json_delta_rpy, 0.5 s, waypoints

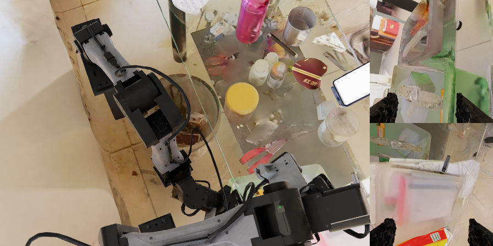R 277 -285 429, 46 13 -88, 86 18 48, 62. L 215 -238 79, 72 -62 -33, -47 -7 -88, 50. Camera 17 -329 1247, 12 31 -94, 94 -35 0

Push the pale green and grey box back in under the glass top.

{"right": {"position": {"x": -0.3, "y": 1.0, "z": -0.4}, "rotation": {"roll": 0.3, "pitch": -0.2, "yaw": 0.3}}, "left": {"position": {"x": 14.3, "y": -8.1, "z": -20.4}, "rotation": {"roll": 2.1, "pitch": 0.3, "yaw": -1.6}}}
